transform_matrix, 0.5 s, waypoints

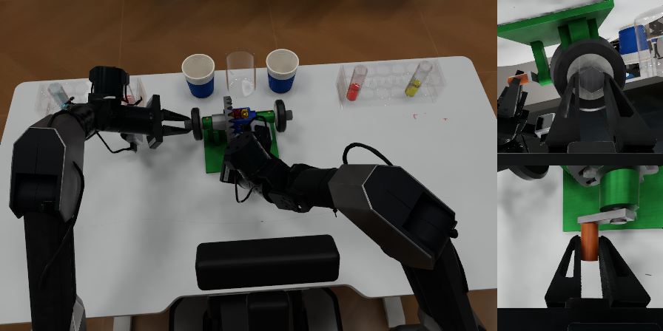R 372 28 66, 61 37 -70, 4 -90 -43, 16. L 477 133 78, 17 -86 -49, 97 6 23, 20. Camera -31 16 819, 47 -2 -88, -7 -100 -1
right matrix: 0.792 0.040 0.610 0.372 -0.237 -0.900 0.367 0.028 0.563 -0.435 -0.703 0.066; gripper: 0.016
left matrix: 0.168 0.971 0.168 0.477 0.512 0.060 -0.857 0.133 -0.843 0.230 -0.487 0.078; gripper: 0.020

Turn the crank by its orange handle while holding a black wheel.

right matrix: 0.790 0.039 0.612 0.373 -0.237 -0.901 0.364 0.019 0.566 -0.433 -0.702 0.053; gripper: 0.000
left gripper: 0.000
